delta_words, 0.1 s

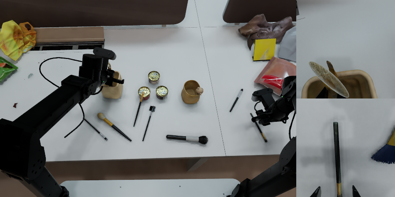R 453 793 300, 0 100 -1, 96 0 26, 31. L -162 722 482, 17 70 69, 96 4 -28, 11. Camera 849, 0 89 45, 100 0 0

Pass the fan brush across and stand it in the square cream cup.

R right 1 down 30 near 1 tipaway 0 open 1 L left 1 away 1 open 10
